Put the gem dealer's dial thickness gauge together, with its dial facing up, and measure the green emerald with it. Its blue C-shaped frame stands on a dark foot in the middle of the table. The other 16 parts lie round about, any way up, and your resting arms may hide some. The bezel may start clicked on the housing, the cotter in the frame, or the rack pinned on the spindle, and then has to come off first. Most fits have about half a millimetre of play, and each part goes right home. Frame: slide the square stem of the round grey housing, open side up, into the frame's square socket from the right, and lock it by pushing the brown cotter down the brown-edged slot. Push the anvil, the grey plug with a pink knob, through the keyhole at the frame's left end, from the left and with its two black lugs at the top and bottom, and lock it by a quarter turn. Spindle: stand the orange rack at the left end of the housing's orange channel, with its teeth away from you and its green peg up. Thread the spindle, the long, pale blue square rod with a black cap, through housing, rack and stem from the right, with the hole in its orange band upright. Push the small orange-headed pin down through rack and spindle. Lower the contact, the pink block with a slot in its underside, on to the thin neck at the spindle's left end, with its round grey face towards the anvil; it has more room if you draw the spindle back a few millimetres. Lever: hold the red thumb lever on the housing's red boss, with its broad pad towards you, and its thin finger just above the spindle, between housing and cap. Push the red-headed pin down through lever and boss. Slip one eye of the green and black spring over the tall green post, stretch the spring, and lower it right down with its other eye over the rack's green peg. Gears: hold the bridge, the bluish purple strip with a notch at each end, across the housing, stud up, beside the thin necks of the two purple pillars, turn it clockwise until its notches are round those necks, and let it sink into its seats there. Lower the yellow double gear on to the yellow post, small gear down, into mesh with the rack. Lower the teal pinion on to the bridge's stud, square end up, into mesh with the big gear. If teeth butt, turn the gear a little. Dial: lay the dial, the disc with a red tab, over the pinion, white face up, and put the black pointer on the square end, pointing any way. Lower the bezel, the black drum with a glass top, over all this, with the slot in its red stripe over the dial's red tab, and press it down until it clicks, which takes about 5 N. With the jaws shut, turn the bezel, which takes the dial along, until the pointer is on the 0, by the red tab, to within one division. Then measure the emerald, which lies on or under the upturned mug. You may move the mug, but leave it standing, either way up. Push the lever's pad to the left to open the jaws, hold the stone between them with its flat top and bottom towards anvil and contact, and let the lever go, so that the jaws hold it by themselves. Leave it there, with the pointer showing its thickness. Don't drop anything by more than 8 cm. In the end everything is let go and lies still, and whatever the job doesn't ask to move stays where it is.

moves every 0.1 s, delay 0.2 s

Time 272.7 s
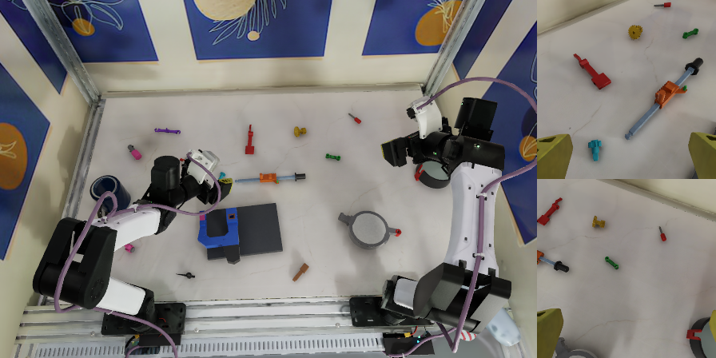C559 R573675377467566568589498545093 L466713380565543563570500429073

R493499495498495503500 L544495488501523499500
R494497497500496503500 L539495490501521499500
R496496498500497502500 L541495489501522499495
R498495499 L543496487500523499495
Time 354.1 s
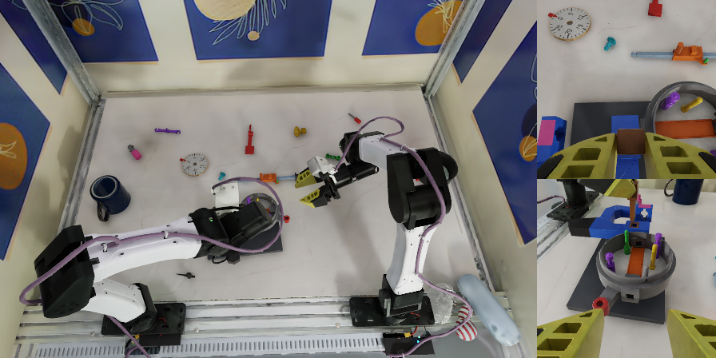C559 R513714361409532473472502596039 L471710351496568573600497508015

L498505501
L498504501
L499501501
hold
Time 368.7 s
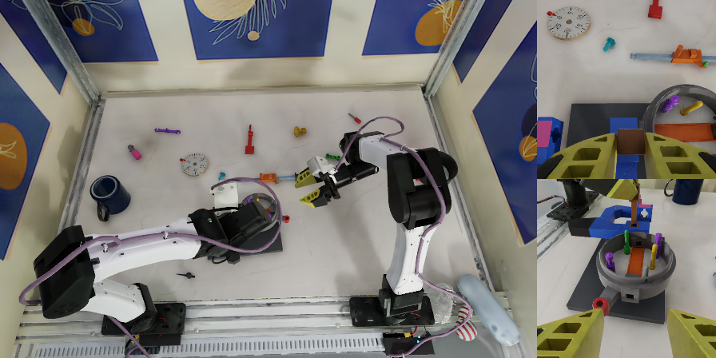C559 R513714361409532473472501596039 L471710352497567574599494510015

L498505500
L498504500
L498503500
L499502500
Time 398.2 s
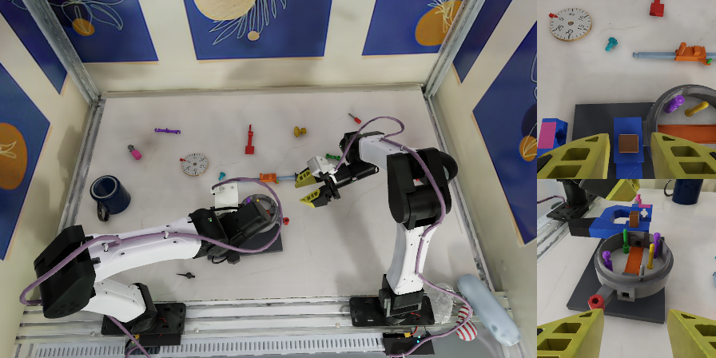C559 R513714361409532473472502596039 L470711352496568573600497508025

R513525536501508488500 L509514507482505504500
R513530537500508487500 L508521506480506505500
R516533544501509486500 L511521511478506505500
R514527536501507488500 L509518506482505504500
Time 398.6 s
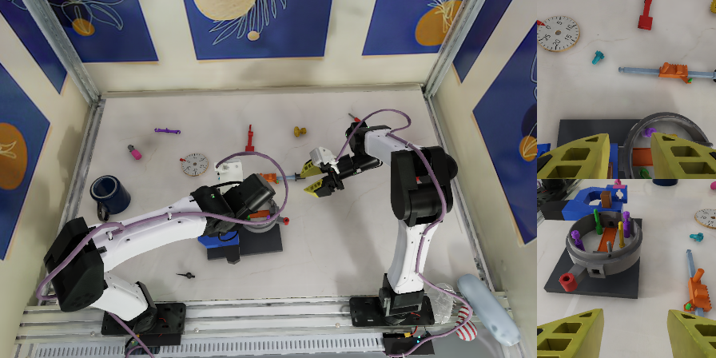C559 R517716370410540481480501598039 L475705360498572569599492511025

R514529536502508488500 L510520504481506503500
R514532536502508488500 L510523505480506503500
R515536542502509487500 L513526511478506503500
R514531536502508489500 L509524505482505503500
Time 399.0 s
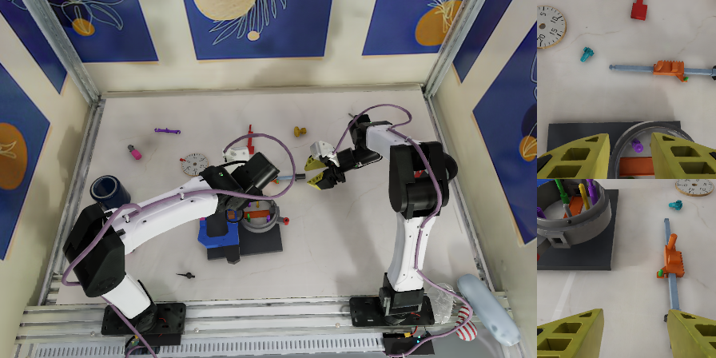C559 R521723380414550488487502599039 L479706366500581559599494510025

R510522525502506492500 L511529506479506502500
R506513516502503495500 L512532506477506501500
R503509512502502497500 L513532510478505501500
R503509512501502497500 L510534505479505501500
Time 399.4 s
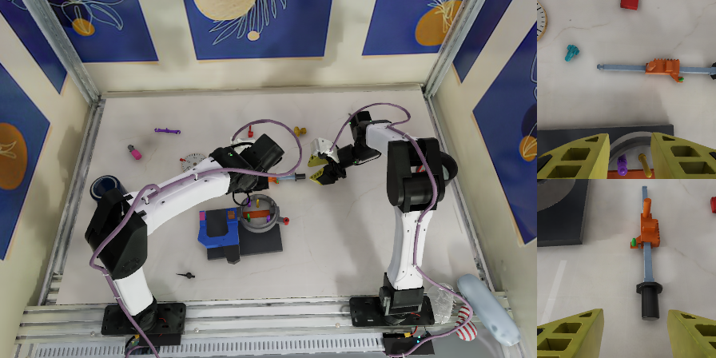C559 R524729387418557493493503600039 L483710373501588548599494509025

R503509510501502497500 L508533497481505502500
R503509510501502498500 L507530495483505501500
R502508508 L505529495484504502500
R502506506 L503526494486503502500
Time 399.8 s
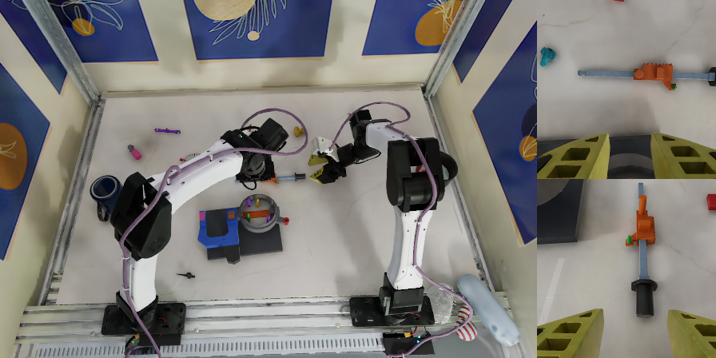C559 R524729388419558494494502600039 L487715379502593538600494508025

R501503504 L502524494487503502500
R501500502 L501524493487503502500
L501524494487503501500
L501524494487503501500
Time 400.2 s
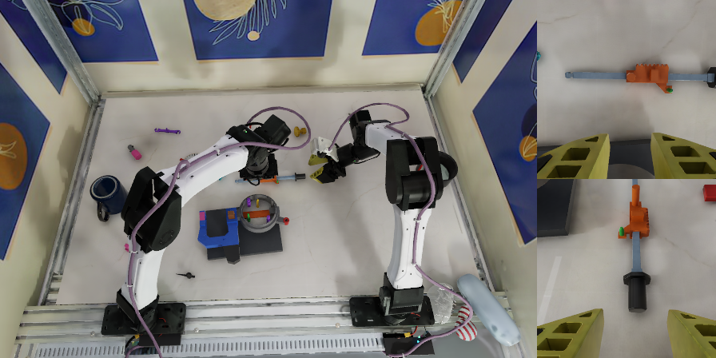C559 R525732390419559495495502600039 L489718381504595532600494507025

L500524493488503502500
L499521491489502502500
L499519489490502502500
L498517489491502502500
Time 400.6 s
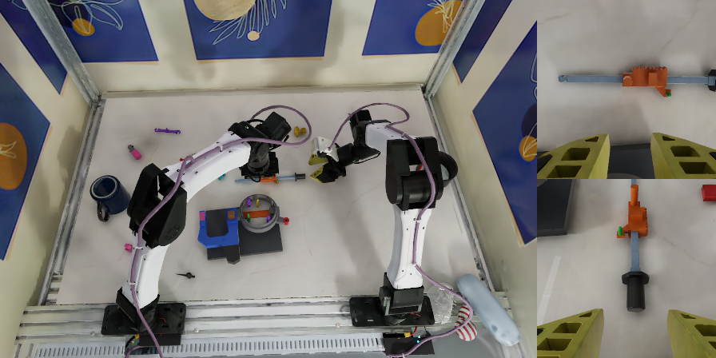C559 R525732390419559495495502600039 L490720382504596529600494506025

L498517490491502502500
L498517490491502502500
L498517490491502502500
L498515491492502502500
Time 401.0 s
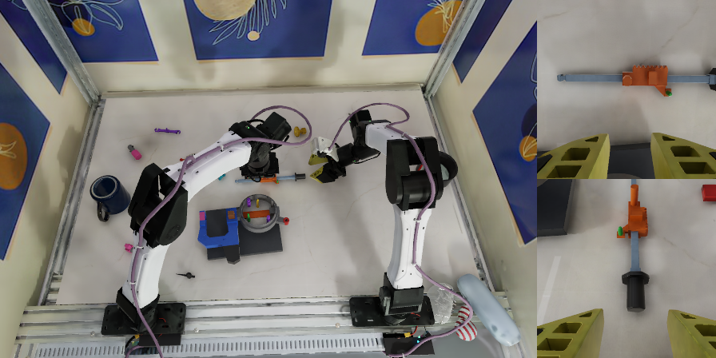C559 R525732390419559495495502600039 L490721382504596527600494506025

L498510493495501501500
L499503496
hold
hold
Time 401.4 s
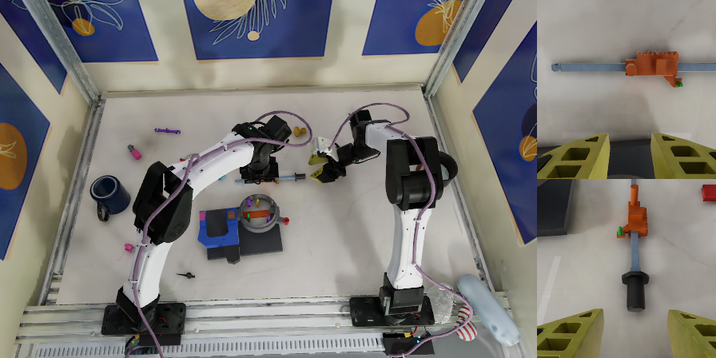C559 R525732391419559495495502600039 L489725380503598521600496505025

hold
hold
R494506503501500500500
R490511505502501501500
R489512506
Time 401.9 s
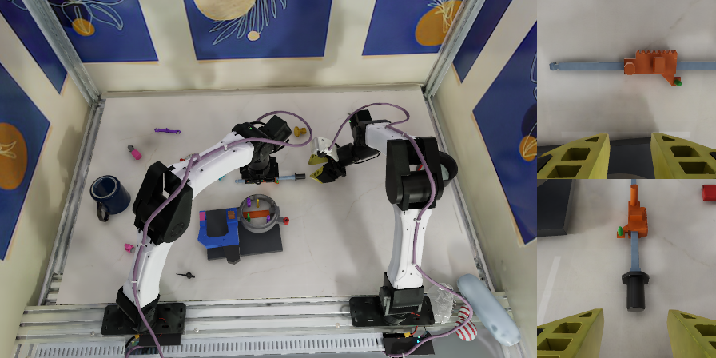C559 R525732391419559495495501600039 L490725380503598520600496505025

R488517502
R486520496
R486519492
R486518492497499500500
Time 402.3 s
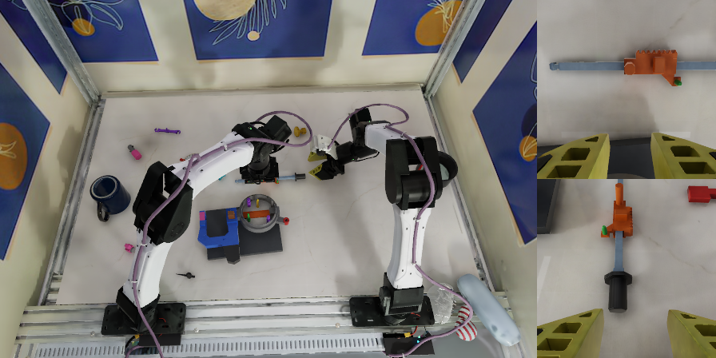C559 R524733394419559500497497600039 L490725380503598520600496505025

R488516493
R489515493
R489516491497499500500 L500498501
R489516490496498499500 L500498501
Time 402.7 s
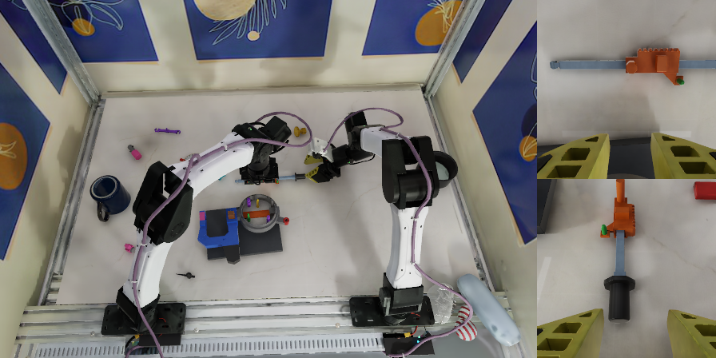C559 R522736394419558499497498600039 L489726379503598520600496505025

R489516489496498499500 L500498501
R491514490496498499500 L500497502
R493511491497499499500 L501497502
R494510492 L501497502
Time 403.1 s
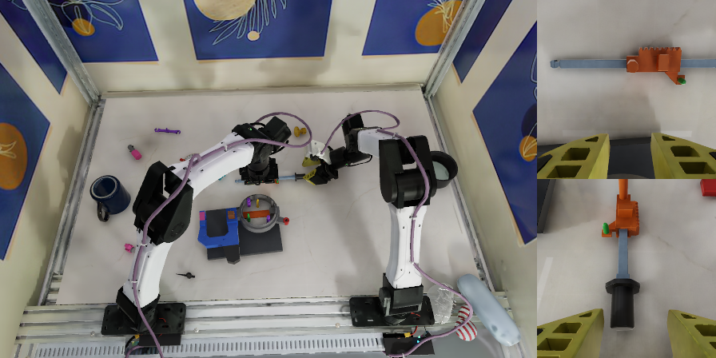C559 R520738393419559498497499600039 L489726379503598519600496505025

R494510492 L501497502
R494510492 L501497502
R494510492 L501497502
R495509493 L500497502
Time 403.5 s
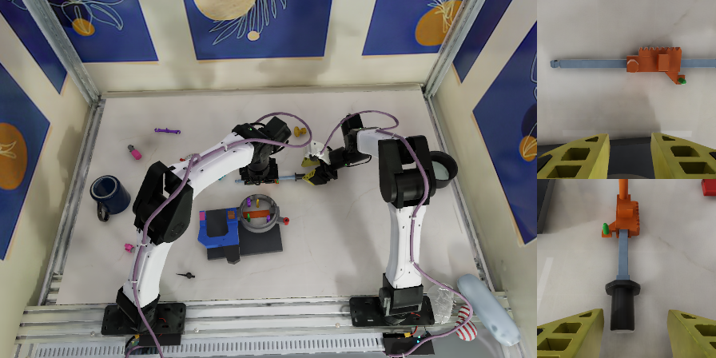C559 R520738393419558498497499600039 L489726379503598519600496505025

R497507496 L500497502
R500504498 L501497501
L500497501
L501498501
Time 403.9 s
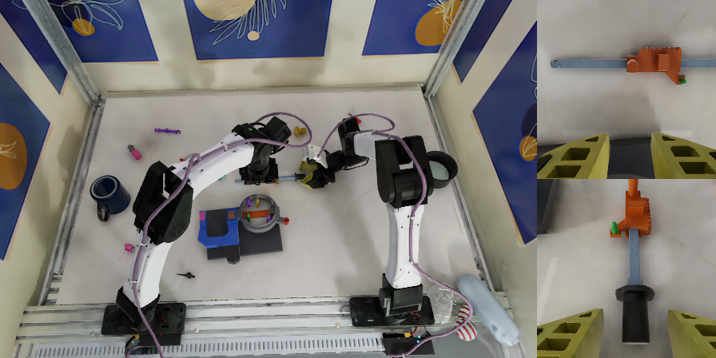C559 R518740391419559495496502600039 L489726379503598519600496505025

L501498501
L500498501
hold
hold
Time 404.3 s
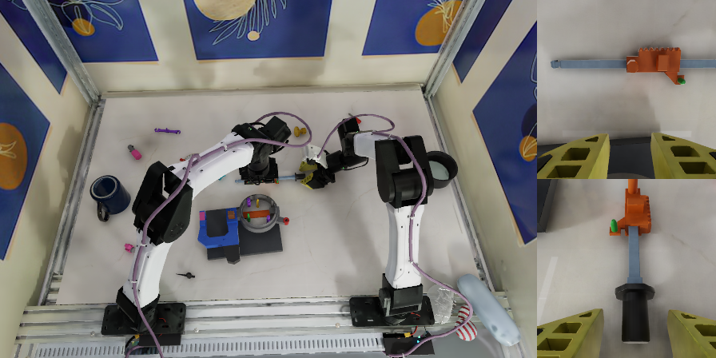C559 R518740391419559496496502600040 L489726379503598520600496505025

R500499501501500501460
R500499501501500501460
R500496497501500501484
R500494492501500501485
R500494487501500500485
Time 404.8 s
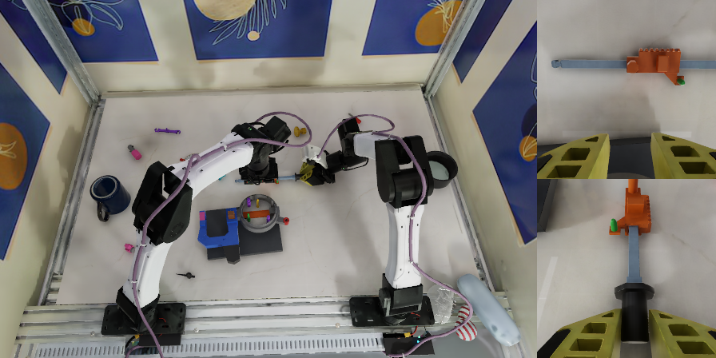C559 R518741391419559496496501600016 L489725379503598520600496505025

R501494484501500499485
R502493484
R501493489
R501494491
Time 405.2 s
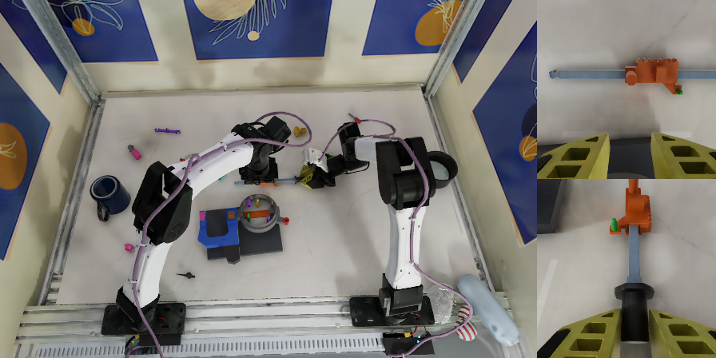C559 R518741388418557496496500600016 L489725379503598520600496505025

R501496491
R501497489
R500498487499500498490
R500498490499500497490
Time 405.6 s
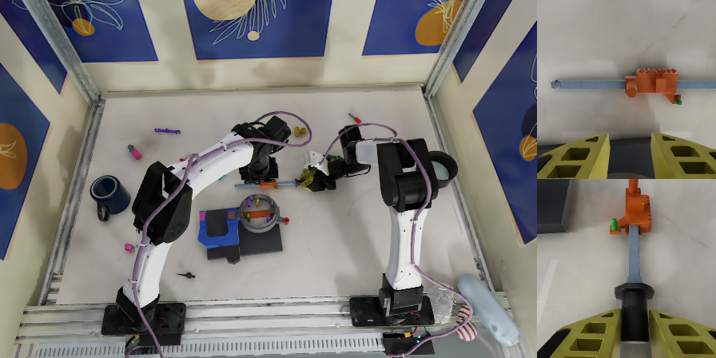C559 R518741385418557497496500600016 L489725380503598520600496505025

R500498492498500497490
R500498493498500497490
R500498493499500497490
R500498493499499497490
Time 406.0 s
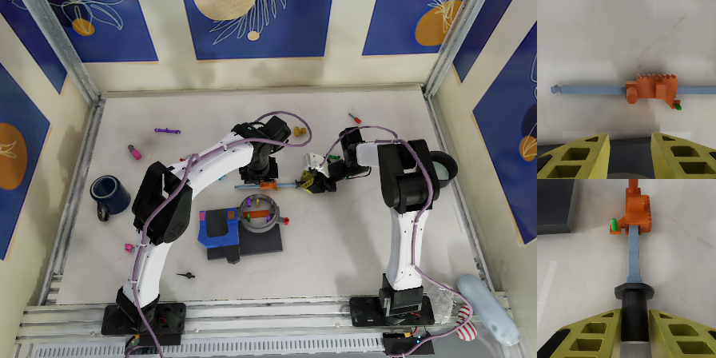C559 R518741384417556497496500600016 L489725380503598520600496505025

R500498493499499497490
R500498494499499497490
R501498494499499497490
R501498495
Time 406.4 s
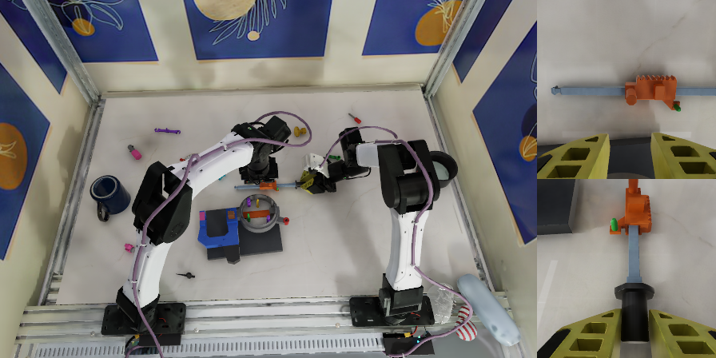C559 R518741384418557497496499600016 L489725380503598520600496505025

R501498497
R501498499
R501498500
R501498501
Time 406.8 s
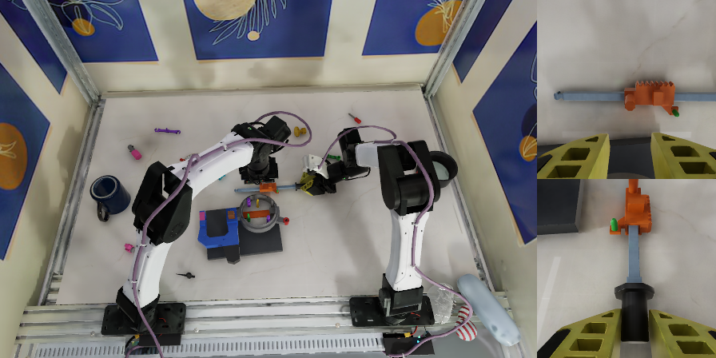C559 R518741382419559496496501600016 L489725380503598520600496505025

R501498502
R500498502
R500498502
R500498502
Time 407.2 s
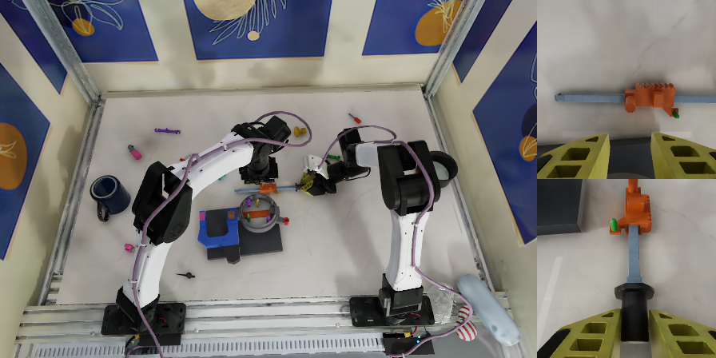C559 R518741382420559495496502600016 L489725380503598520600496505025

R500498502
R500498502
R500499502 L503506503501501499500
R500498502 L505512505503502499500
R500498502 L504517504502502499500
R500499502 L502523502501503500500
R500499502 L500525499499503502500
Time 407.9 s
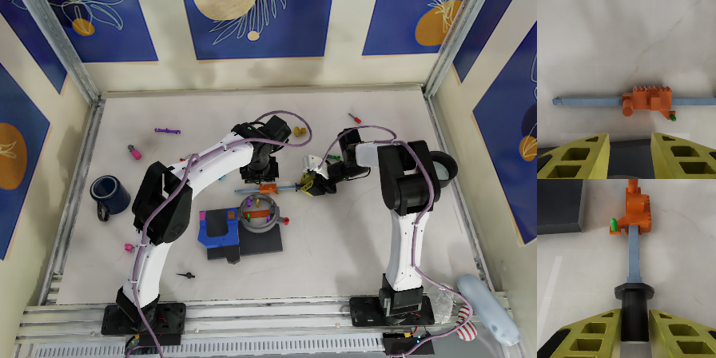C559 R518741382420559495495502600016 L490725381504598522600495505025

R500499502 L499525498499502502500
R500499502 L499525498499502502500
R500499502 L498528497498502503500
R500499502 L497528497498502503500
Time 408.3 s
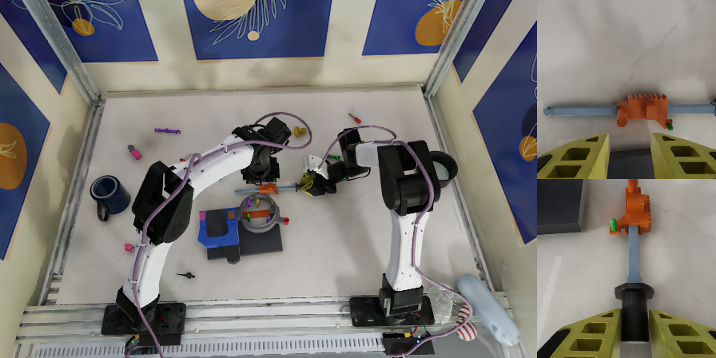C559 R518741382420559495495502600016 L491727382506597524600493504025

R500499502 L498528498498502503500
R500499502 L497528497497502503500
R500499502 L496529496496502504500
R500499502 L495532495496501504500
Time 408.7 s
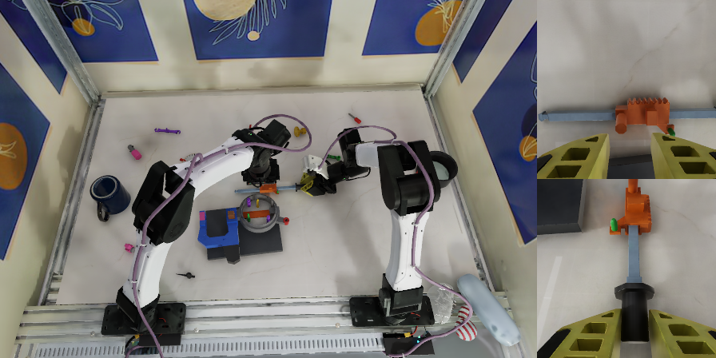C559 R518741382420559495495502600016 L491729382506597525600492504025

R500499502 L494532494495501505500
R500499502 L494532494495501505500
R499499502 L494530495495501505500
R499499501 L494530495495501505500
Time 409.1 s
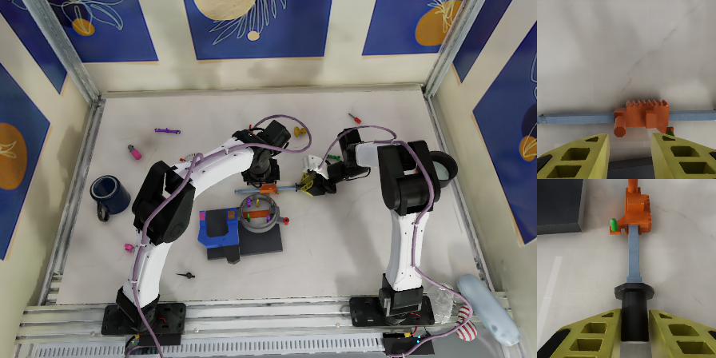C559 R518741382420559495495502600016 L491730382507597525600492503025

R499499501 L495530494495501505500
R500499502 L495530494495502505500
R500499502 L495526494496501504500
L496516495497501503500
L499505499
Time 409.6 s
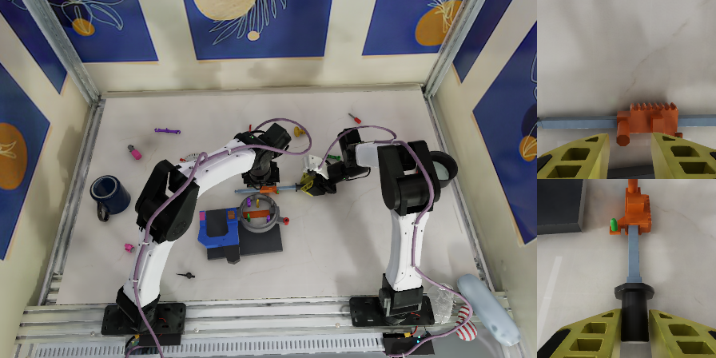C559 R518741382420559495495502600016 L490735382504597522600495503025

L502498501
L501498501
L501498501
L501498501
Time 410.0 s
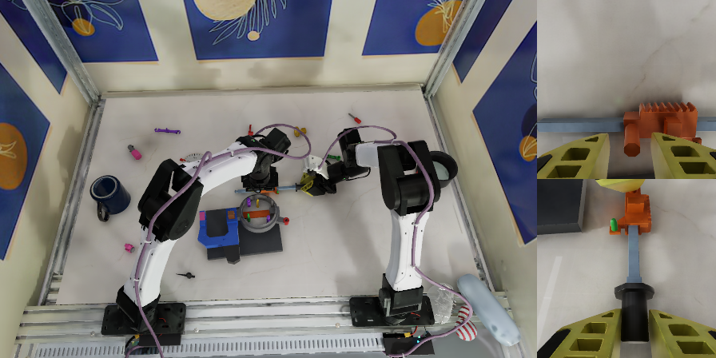C559 R518741382420559495495501600016 L490738381503598521600497503025

L501498501
L501498501
L501498501
L501498501
L501498501
L501498501
L501498501
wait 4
L500501499500500500474
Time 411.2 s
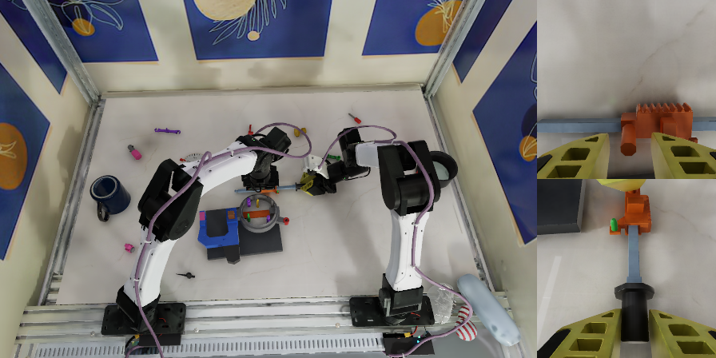C559 R518740382420559495495501600016 L490737381503598521600496503025

L499501499500500500474
L499499498500500500491
L498497498499500500492
L498495497499500500492
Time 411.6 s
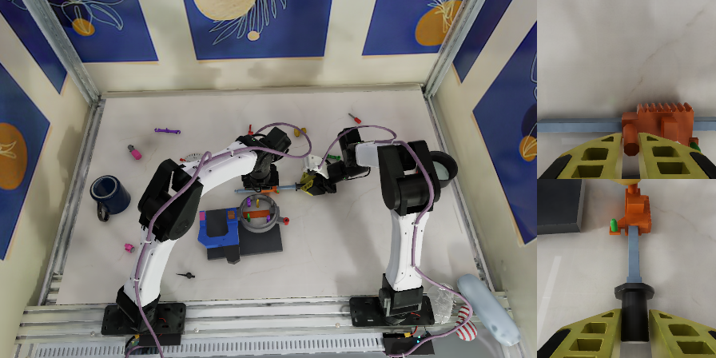C559 R518740382420559496495501600016 L490737381503598521600496503008

L499493498500500500492
L499490498
L499488498
L498485498499500500492
L498481497
L499478498
L500477499501500499492
L499480499
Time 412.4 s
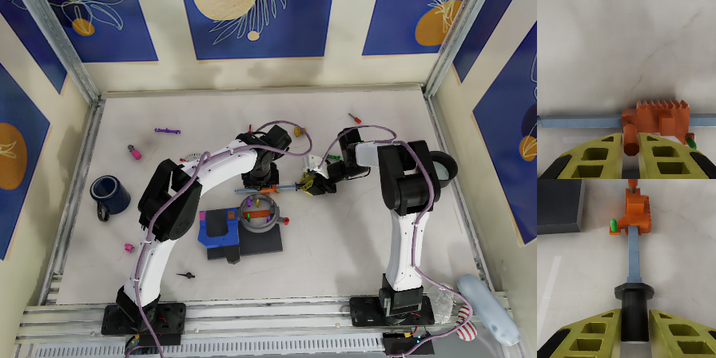C559 R518740382420559496495501600016 L490735381503598521600497503008

L498485498
L498487497
L499486498
L499486499
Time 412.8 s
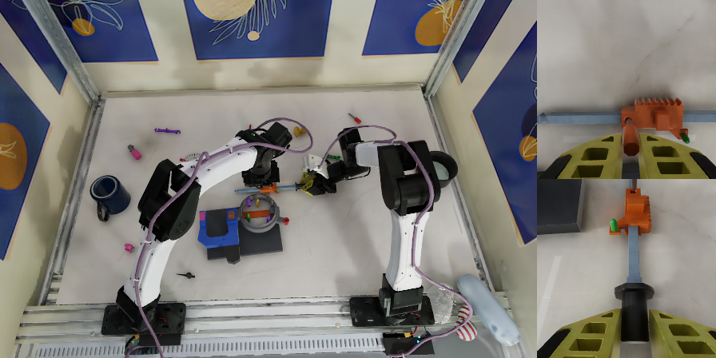C559 R518740382420559496495501600016 L490733381502598521600497503008

L499486499
L500486499
L500487500
L501489501
